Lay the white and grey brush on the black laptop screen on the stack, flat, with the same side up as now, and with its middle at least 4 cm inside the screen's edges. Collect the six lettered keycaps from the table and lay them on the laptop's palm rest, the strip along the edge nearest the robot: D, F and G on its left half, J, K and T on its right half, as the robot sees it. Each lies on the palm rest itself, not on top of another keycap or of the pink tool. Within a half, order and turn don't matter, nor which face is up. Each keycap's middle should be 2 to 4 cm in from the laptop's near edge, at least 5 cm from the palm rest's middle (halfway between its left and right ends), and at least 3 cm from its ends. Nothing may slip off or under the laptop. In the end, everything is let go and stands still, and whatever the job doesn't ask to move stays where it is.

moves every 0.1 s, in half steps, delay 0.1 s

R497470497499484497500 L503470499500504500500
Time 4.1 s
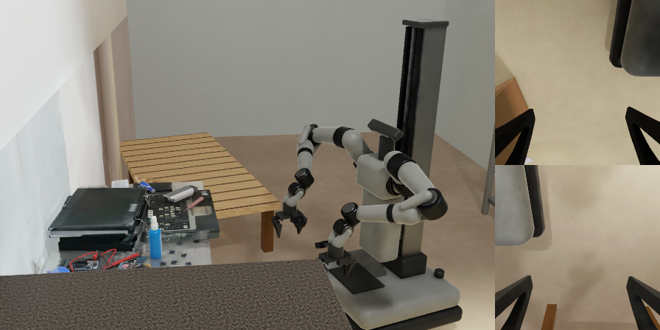C520 R544774788499600499408499462089e573686860 L579775702501600499591499541089e649686674

R490438494500470496500 L506442496499510502500
R480416496500466500500 L508422492499512502500
R476414495497466503500 L507422488497510501500
R482418497497464501500e535440504 L509424489498510499500e536432528
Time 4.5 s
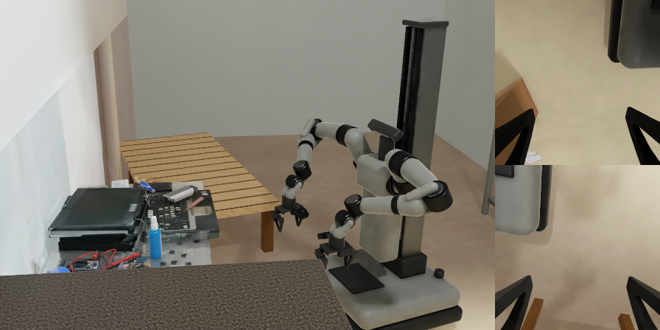C520 R544763785503600498418501443089e577679861 L579764703500600499594500534089e654679676

R484420498498464499500e532444500 L509424493500510500500e538432533
R477416497499466502500 L509422489498510499500
R479414493497466501500 L505420487497510501500
R482420497499466497500 L508424490500508500500
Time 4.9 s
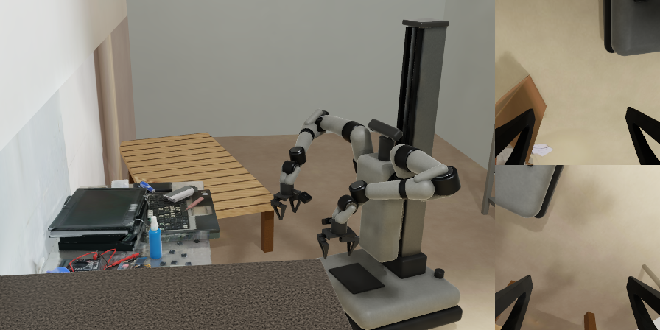C520 R542747783505600496437500423089e582670861 L581750702500600499597500525089e661668681

R481422499499468497500 L509424495500510500500
R484422496499468497500 L509426493500510500500e538466533
R486422492499466497500 L511426494500510500500e538468535
R484422491499464497500e492482484 L508422490498510499500
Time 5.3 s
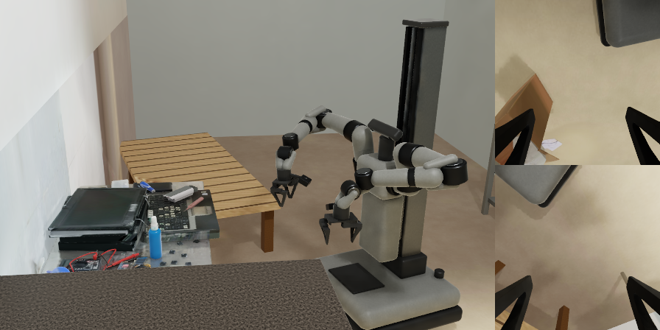C520 R540731782508600497458501409089e583667861 L582735701500600499598500518089e668662685

R487422488497464497500e487482479 L506420496500512500500
R486418488498464499500 L507424492500510500500
R486418486498464499500 L508426490500508500500
R487422488499464497500 L509426493500510500500
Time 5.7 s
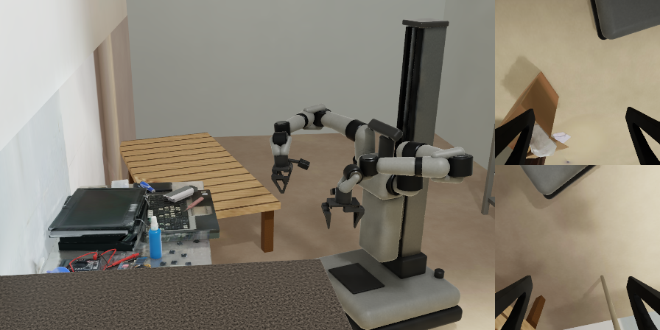C520 R538716780511599499483501401089e581663856 L583720701500600499600500509089e673659689

R489424489500464496500 L509426493500510500500
R486414486501462498500 L509426493500510500500
R484394476500460506500e561372326 L509426493500510500500e513486521
R484384472499458508500e563378299 L509426493500510500500e512468518
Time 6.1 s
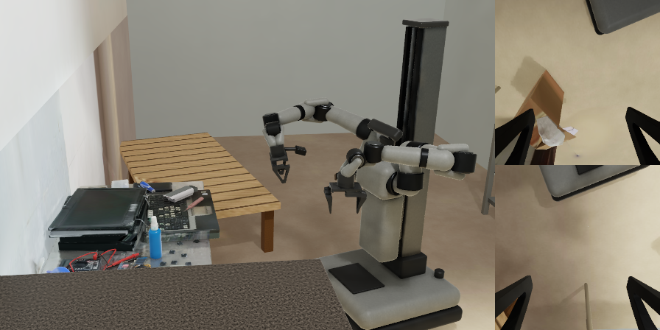C520 R536705780520598501507500400089e582652842 L584706700500600499600500501089e676656692

R484386472499458519500e553394312 L508424497500510500500
R479404478501468518500e527414366 L505448504501508498500
R480420479503480514500e505432429 L503470497
R495432476501478509500 L505460498500504500500
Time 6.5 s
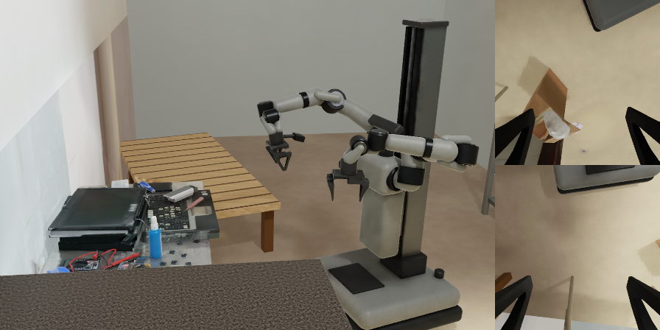C520 R534691778516599504527499404089e588636817 L585695700499600499600501495089e677650694

R497460497504484495500 L508468497
R493452501501482503500 L507446492500506500500
R491458501501486498500 L507462494
R493468506501494492500 L504478495
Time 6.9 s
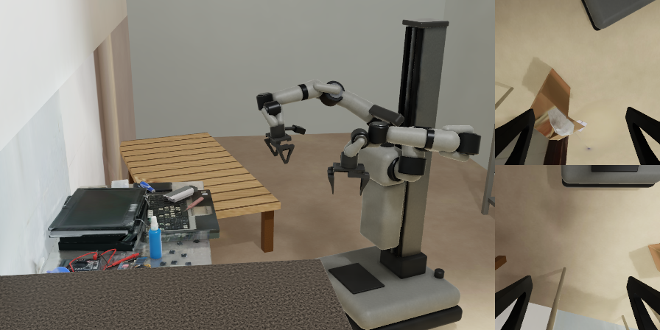C520 R534683774512599506540501408089e585628814 L585689700499600499600501490089e678641694

R493462506501488498500 L507464492501502498500
R497466503503486499500 L509466495
R495468502503492493500 L505474493
R494462504501488498500 L505460493500504500500
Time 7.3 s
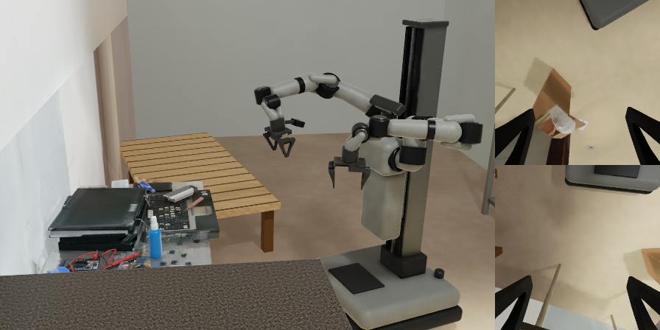C520 R533678773513599508547501412089e581620817 L585684699499600499599501488089e678632693

R495466502501488498500 L510468497
R495466502503492493500 L504474495
R494460504502488501500 L507460494501502498500
R495466502502488501500 L508466497e500434506
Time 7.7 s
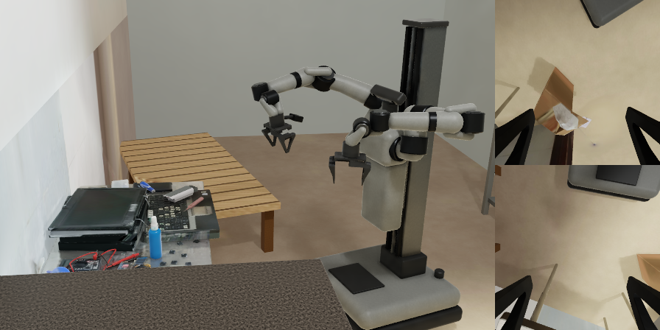C520 R532673773514599510554501416089e577614818 L585680699499600500599501485089e678623693

R495468502502492496500 L504476495e498434506
R493486508505498489500 L501486498
R495466502501490498500 L500452500497508501500
R496460498499488502500 L507462499
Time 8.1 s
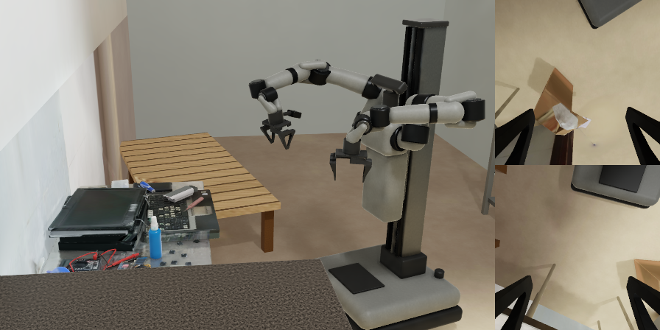C520 R532670773515598512559501419089e572608819 L586676699499600501599501484089e678613693

R496464500500490494500 L505476498
R493490512504496491500 L503492497
R495498511505498493500 L506496500
R498490504 L504492500e502492501
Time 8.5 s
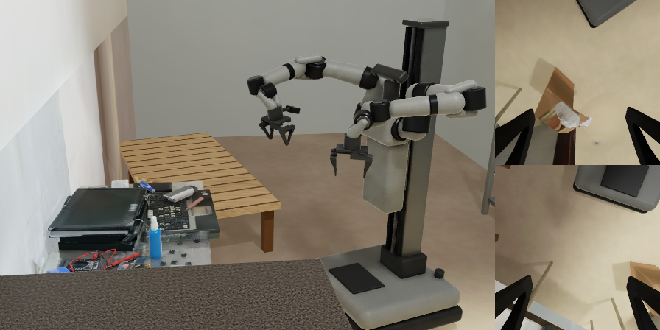C520 R531666773515598513564500423089e568603821 L586673698500600500598501482089e677605693

R497490503 L503498499e505506504
R497494503e507504503 L502502496e505512504
R496498505e509506504 L502502496e507514505
Re508508501 Le507516505
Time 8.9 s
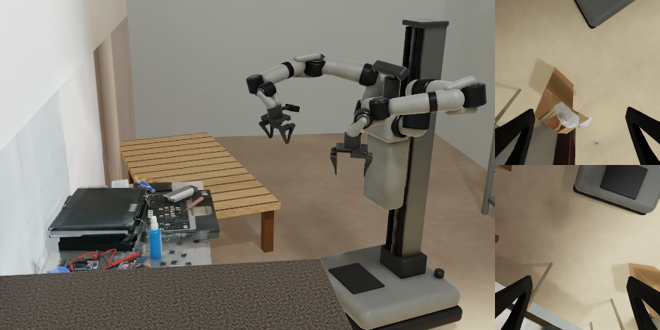C520 R531665773516598514564500423089e568601821 L587672699501600500598500482089e676602692

Re508508501 Le506516507
Re510508502 Le506516507
Re510508502 Le506516507
Re510508502 Le504516506
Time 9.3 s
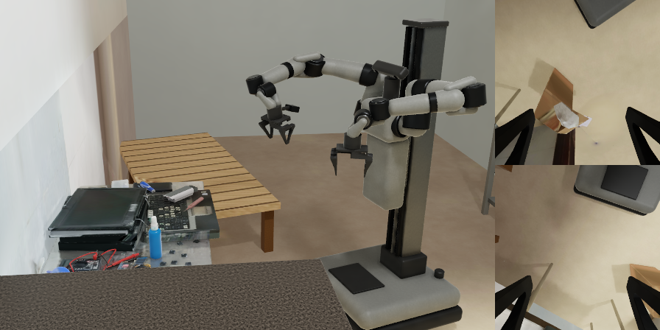C520 R531665773516598514564500423089e567601821 L587673699500600500598500482089e676602692

Re510508502 Le506516507
B505501499
B510503498
B514504497
B518505496
B518506495
B519506495
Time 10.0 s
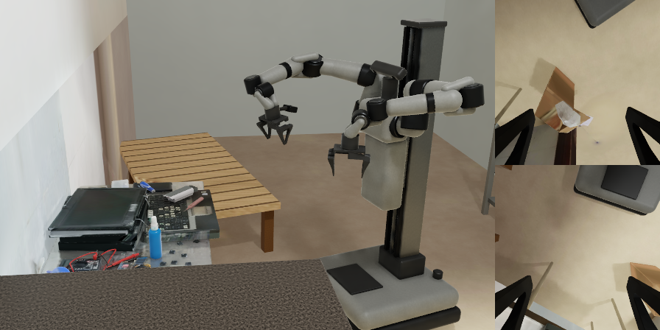C520 R529665772516598514564501423089e565601819 L584673697500600500598500482089e673602690

B519506495
B519506496
B519506496
B519506495
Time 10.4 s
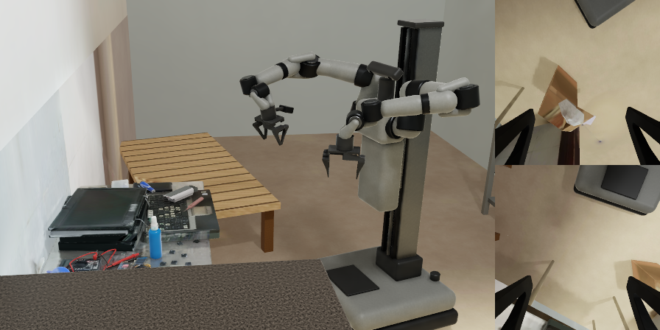C520 R525665770516598514563501422089e562601817 L579673695500600500598500481089e669602687

B519506495
B519506495
B518506495
B518506495
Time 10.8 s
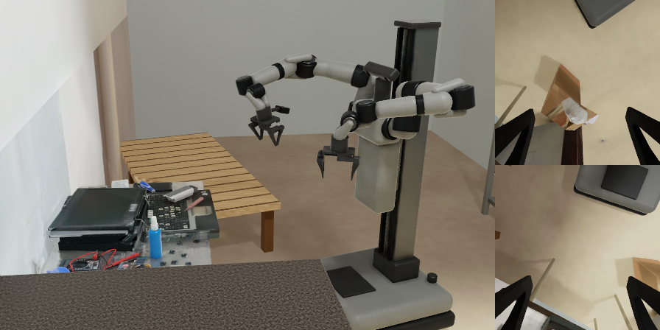C520 R521665768516598513562501421089e558601815 L574673692500600500598500480089e664602684

B518506496
B519506496
B519506495
B519506495
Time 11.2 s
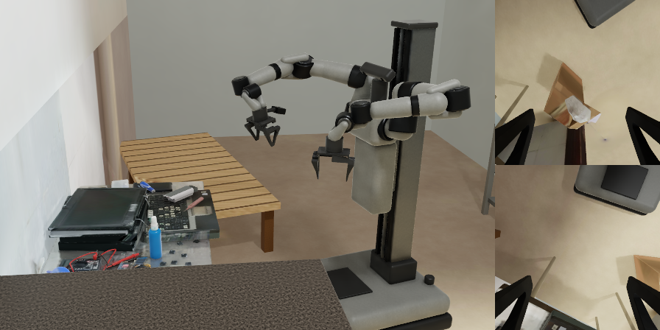C520 R517665766516598513561501421089e555601813 L570673690500600500598500479089e659602681

B519506495
B519506495
B519506495
B519506496
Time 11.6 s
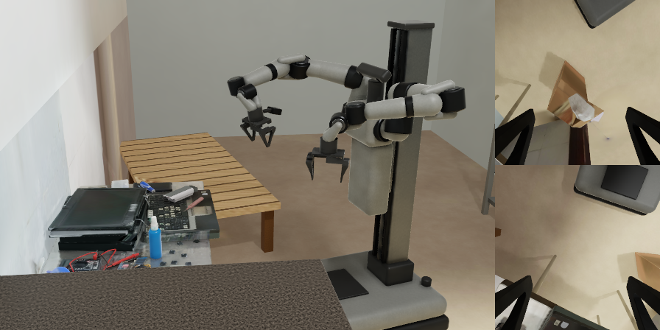C520 R513665765516598513560501420089e551601811 L565673688500600500597500478089e654602677

B518506496
B518506495
B518506495
B519506495
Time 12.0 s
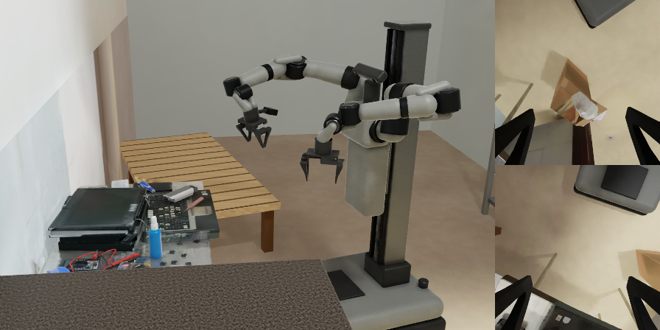C520 R509665763517598513560501420089e548601809 L560673686500600500597500477089e650602674

B519506495
B519506495
B519506496
B519506496
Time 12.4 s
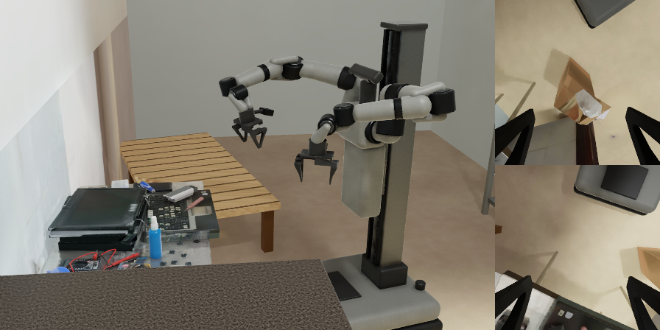C520 R505665761517598513559501419089e544601807 L556673683500600500597500476089e645602671

B519506495
B519506495
B518506495
B518506495
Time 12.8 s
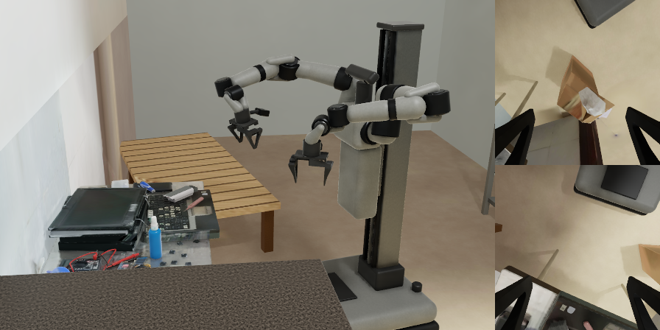C520 R501665760517598513558501418089e541601805 L551673681500600500597500475089e640602668

B518506495
B519506495
B519506496
B519506496
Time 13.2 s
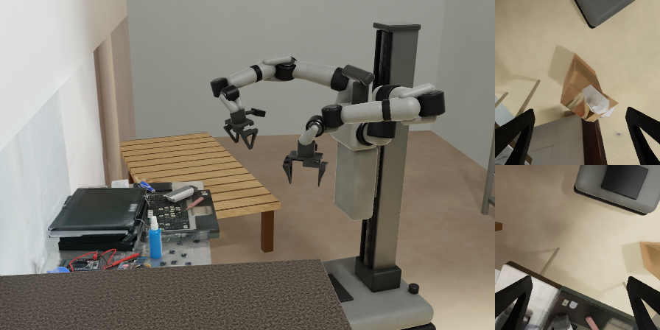C520 R497665758517598512557501418089e537601803 L546673679500600500596500474089e635602665

B519506496
B518506495
B518506495
B518506495
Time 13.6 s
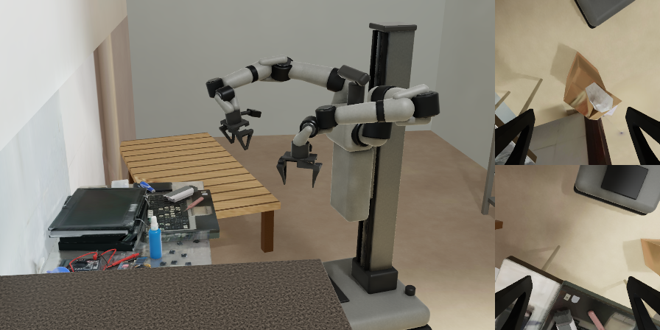C520 R493665757517598512556501417089e534601801 L541673677500600500596500473089e630602662

B519506495
B519506495
B519506495
B519506495
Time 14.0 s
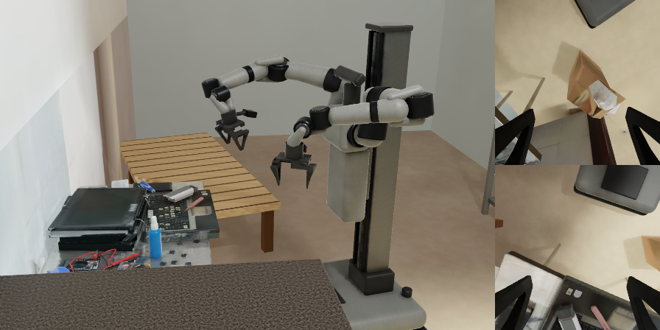C520 R489665755517598512555501417089e530601799 L537673675500600500596500472089e625602660

B519506496
B518506496
B518506495
B518506495
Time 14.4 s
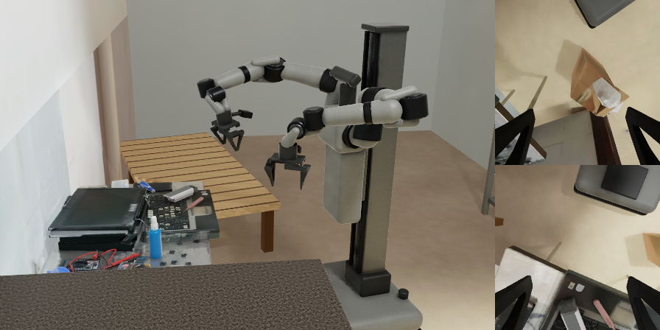C520 R485665754517598512555501416089e527601797 L532673673500600500596500471089e620602657

B519506495
B519507495
B519507495
B519507495
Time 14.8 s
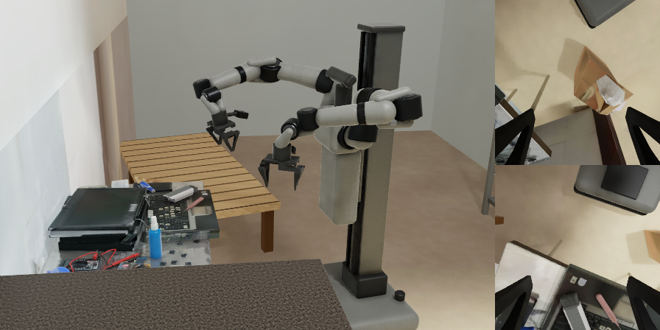C520 R481665752517598512554501416089e523601795 L527673672500600500595500470089e615602654

B519506496
B519506495
B518506495
B518506495
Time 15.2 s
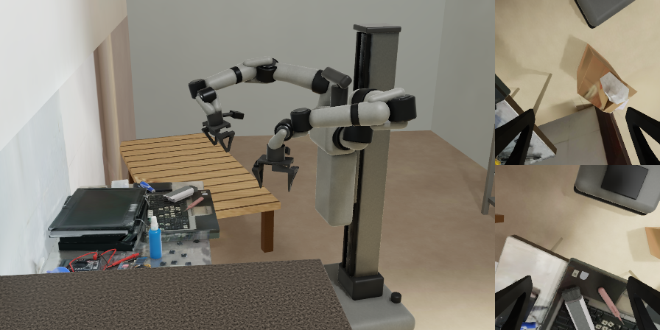C520 R477665751518598512553501415089e519601793 L522673670500600500595500469089e610602651

B518506496
B519506496
B519506495
B519506495
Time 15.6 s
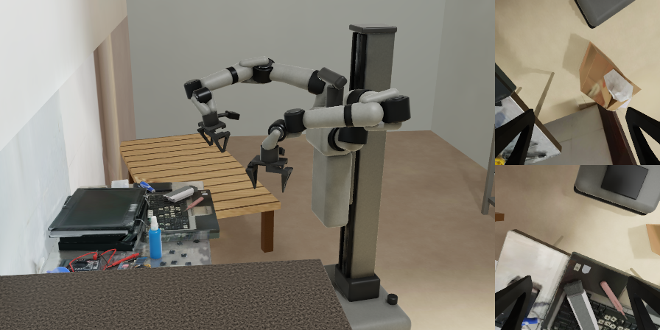C520 R473665750518598511552501415089e516601792 L517673668500600500595500468089e605602649

B519506495
B518506495
B518506495
B518506496
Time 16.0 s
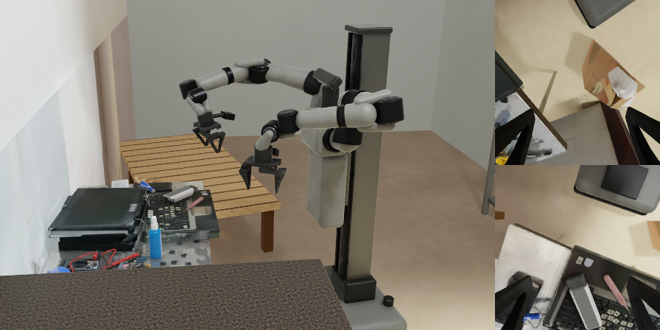C520 R469665748518598511551501414089e512601790 L512673666500600500594500467089e600602646

B518506496
B519506495
B519506495
B519506495
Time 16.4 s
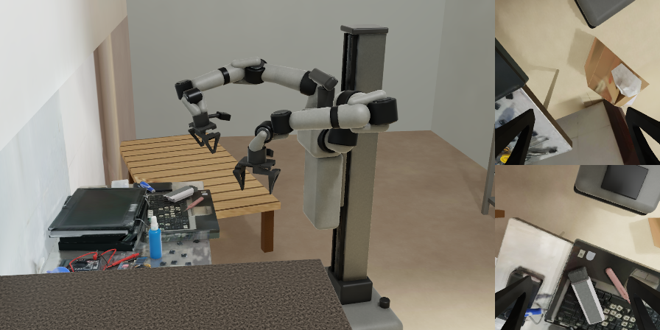C520 R465665747518598511550501414089e508601788 L507673665500600500594500466089e595602644

B519506495
B518506495
B518506495
B518506496
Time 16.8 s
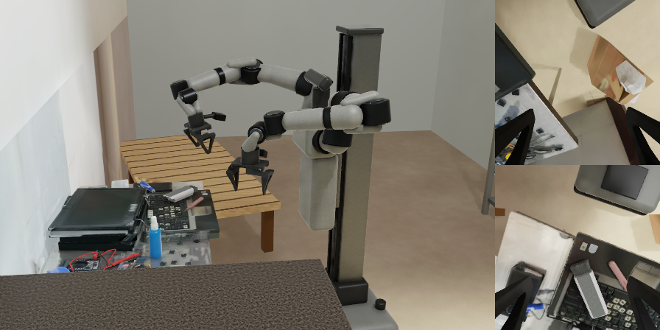C520 R461665746518598511549501413089e505601787 L502673663500600500594500465089e589602641

B519507496
B519507495
B519507495
B519506495
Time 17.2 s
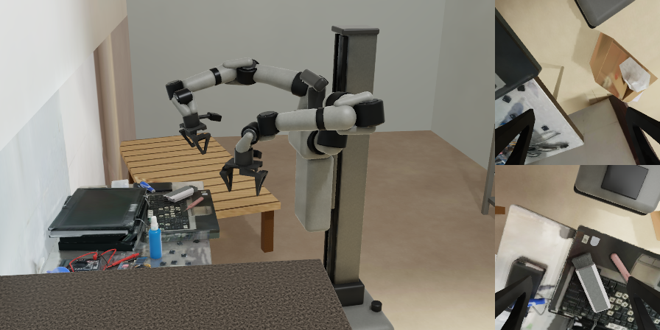C520 R457665745518598511549501413089e501601785 L497673661500600500593500464089e584602639

B518506495
B518506496
B518506496
B518506495
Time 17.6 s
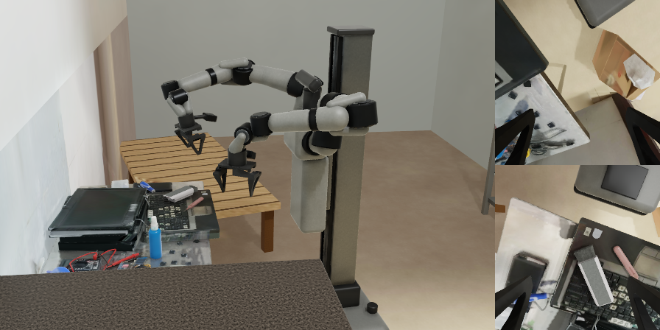C520 R452665744518598510548501412089e497601783 L492673660500600500593500463089e579602636

B519506495
B519506495
B519506495
B519506495
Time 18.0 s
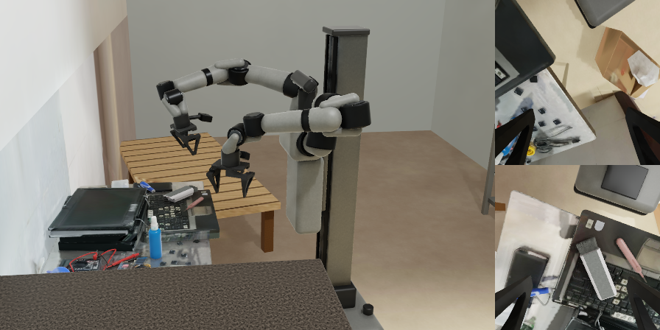C520 R448665743518598510547501412089e494601782 L487673659500600500593500462089e574602634

B518506495
B518506495
B518506496
B518506496
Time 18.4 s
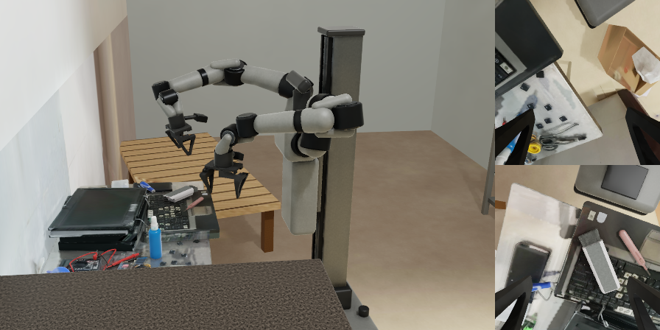C520 R444665742518598510546501411089e490601781 L482673657500600500592500461089e569602632

B519506495
B519507495
B519507495
B519507495
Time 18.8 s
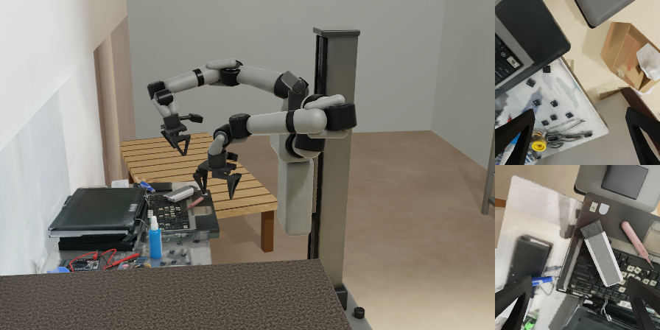C520 R440665741519598510545501411089e486601779 L477673656500600500592500460089e563602629

B518506495
B514505497
B509503498
hold
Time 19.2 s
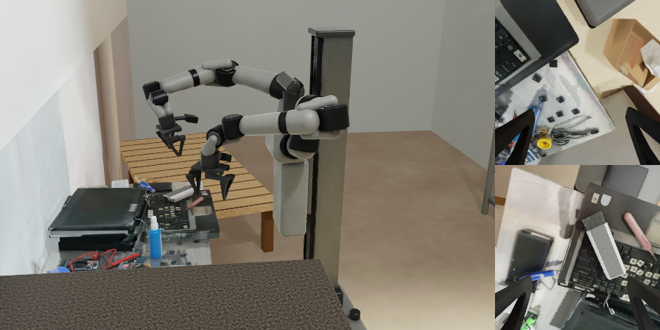C520 R436665740519598510544501410089e483601778 L473673654500600500592500460089e559602627

hold
hold
hold
R501508492494496513500
R503518482486492526500
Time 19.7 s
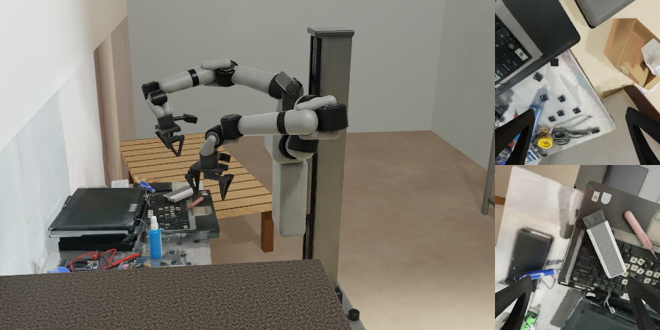C520 R435665739516598510545502411089e482602780 L472673654500600500591500460089e558602627

R511530481480492527494
R510540498482494526494
R514538490480490523493e521546572
R510530485480488525500e521542562
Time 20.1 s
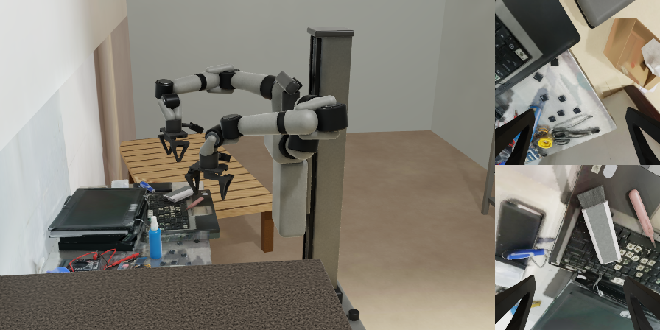C520 R436670735494600499552502415083e484611796 L472673654500600500591500460089e558602627

R508530485480486525495
R512532486480486523500
R515546484483482516495
R516552478486476510500
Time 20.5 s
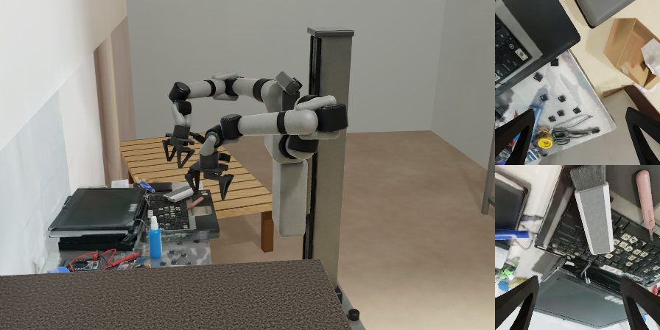C520 R436675731476596484561502420077e488621807 L472673654500600500591500460089e558602627

R516558474491474503495
R519554479497478495500
R515542482499482496500
R514526478498484498500
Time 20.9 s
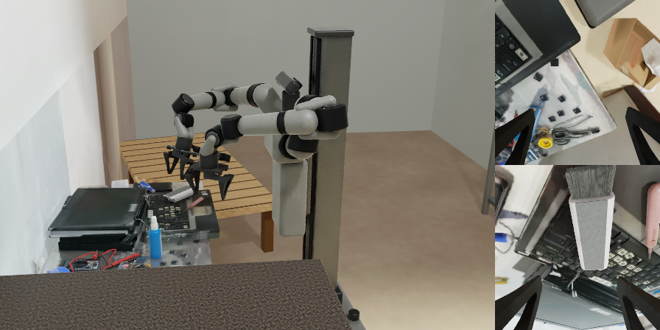C520 R437686729475594477571501429071e486631809 L472673654500600500591500460089e558602627

R513518484498488498500
R512514486498490498500
R509512491498492498500e498500498
R509512491498494498500e500494498
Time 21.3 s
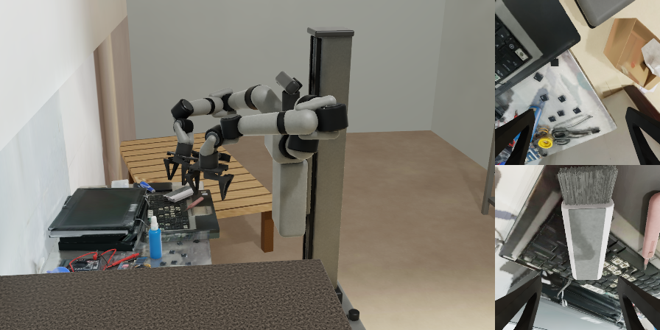C520 R438690727477594476575501434071e484636808 L472673654500600500591500460089e558602627

R507508493
R501504494498496502500
R505506493
R509508491
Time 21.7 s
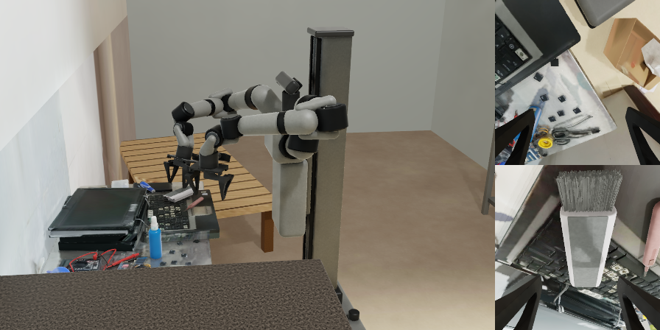C520 R438693727477594475576502435071e484637808 L472673654500600500591500460089e558602627

R507506491
R507502491
R507498491e500488498
R507496493e500486498
